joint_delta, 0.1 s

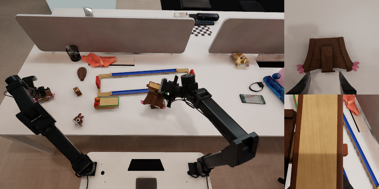R joints 20 86 73 -27 -27 -50, 373 -84 215, 46 66 -59, 88 -28 38, 31. L joints 48 131 119 -49 13 23, 418 676 91, 47 18 -87, 34 -94 0, 43. Camera -93 41 915, 53 -2 -85, 0 -100 2

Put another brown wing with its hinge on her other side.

R500500500500500500469 L493525508517497494501
